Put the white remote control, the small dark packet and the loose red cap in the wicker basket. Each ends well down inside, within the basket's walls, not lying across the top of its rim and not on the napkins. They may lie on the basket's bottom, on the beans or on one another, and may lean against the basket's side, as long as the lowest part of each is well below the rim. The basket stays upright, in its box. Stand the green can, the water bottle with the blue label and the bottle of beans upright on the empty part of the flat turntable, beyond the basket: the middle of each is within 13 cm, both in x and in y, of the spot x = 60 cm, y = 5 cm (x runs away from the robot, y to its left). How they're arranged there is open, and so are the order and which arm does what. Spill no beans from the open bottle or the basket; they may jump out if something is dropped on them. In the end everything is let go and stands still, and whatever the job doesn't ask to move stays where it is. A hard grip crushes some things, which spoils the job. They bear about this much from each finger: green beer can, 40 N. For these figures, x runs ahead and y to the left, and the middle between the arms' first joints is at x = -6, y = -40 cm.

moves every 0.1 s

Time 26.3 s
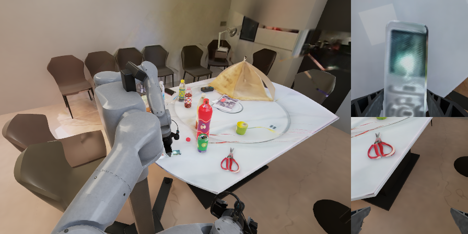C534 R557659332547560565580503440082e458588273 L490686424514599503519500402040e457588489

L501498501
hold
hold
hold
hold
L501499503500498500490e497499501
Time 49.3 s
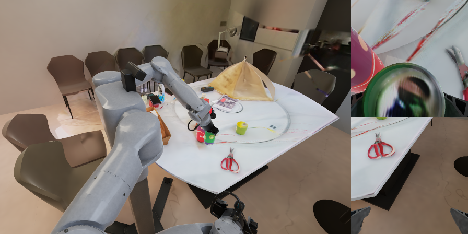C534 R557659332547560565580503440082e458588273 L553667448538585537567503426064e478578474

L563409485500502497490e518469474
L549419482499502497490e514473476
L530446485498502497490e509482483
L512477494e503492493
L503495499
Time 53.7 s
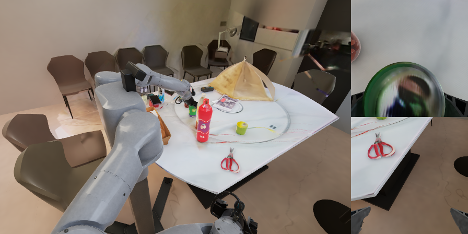C534 R557659332547560565580503440082e458588273 L536682546536585539574500432063e448593492

hold
hold
L499501500500500500520
L499500500500500500520
L497495498500500500513
L495490496
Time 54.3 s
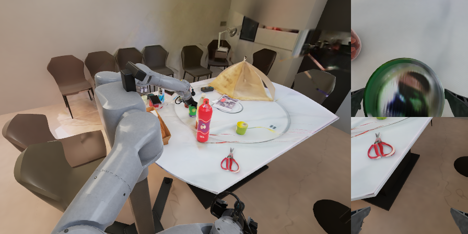C534 R557659332547560565580503440082e458588273 L535682545535585539573501432082e447592493

L496485495
L497484495
L497485495
L496485495
L496485494
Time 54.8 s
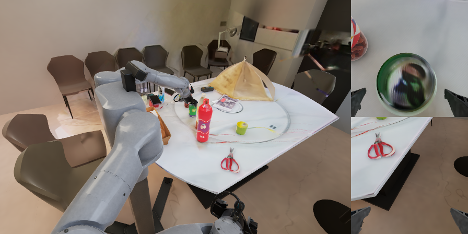C534 R557659332547560565580503440082e458588273 L532675542535585539574501432082e442588495

L496484494
L496485494
L496485495
L496485495
L496485494
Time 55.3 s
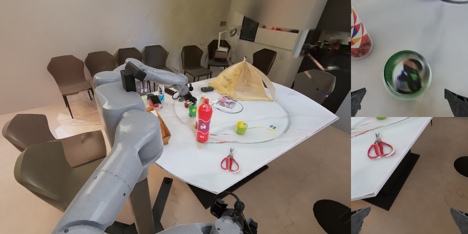C534 R557659332547560565580503440082e458588273 L530669540535585539574501432082e437586496

L496485494
L496485494
L496484494
L498490496
L500495499
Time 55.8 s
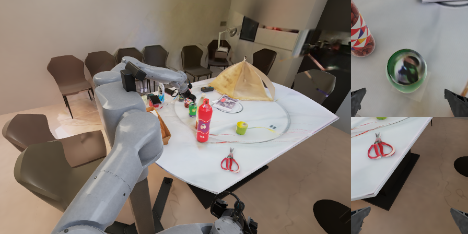C534 R557659332547560565580503440082e458588273 L528663537536585539574500432082e432583497

L500498500
hold
hold
L500498500
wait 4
L494501506501497499500e495502500
L477504523503490497500e483507501
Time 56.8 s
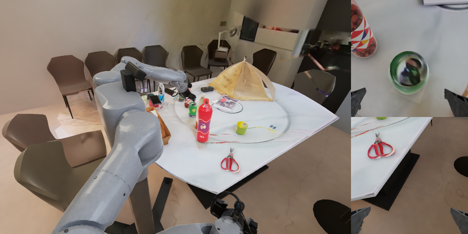C534 R557659332547560565580503440082e458588273 L526662540536584541576499435082e429584496

L452508545507482495500e467512500
L427507561510476494500e454513497
L407500568513472494500e447509494
L396489567516471495500e446503490
L398480557517474496500e451497488
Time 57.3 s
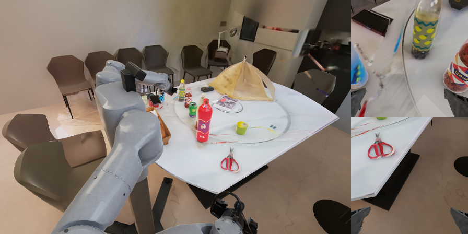C534 R557659332547560565580503440082e458588273 L486659572519566573597499475082e409587494

L415477541514480498500e461494488
L446484523509489500500e476494492
L478494508504496500500e490497496
L495500501
hold
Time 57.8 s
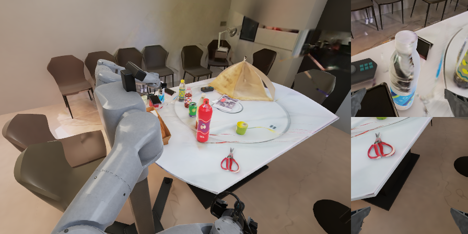C534 R557659332547560565580503440082e458588273 L468653581509557581599500489082e399586492

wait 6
L501503504e502501501
L502508513500502500500e507504503
L504515523500504500500e513508504
L502522529500505500500e518511505
L501525531500505501500e522514506
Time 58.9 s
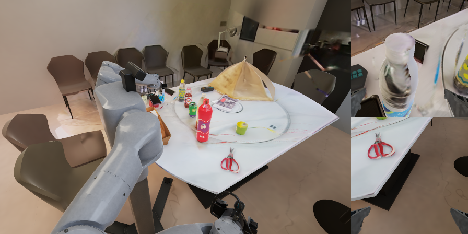C534 R557659332547560565580503440082e458588273 L470659591515557581598499483082e405589493

L498526529500505502500e523515505
L498524524499505501500e521514503
L497520518499504501500e517512502
L497513511e512508501
L498507503e505503500
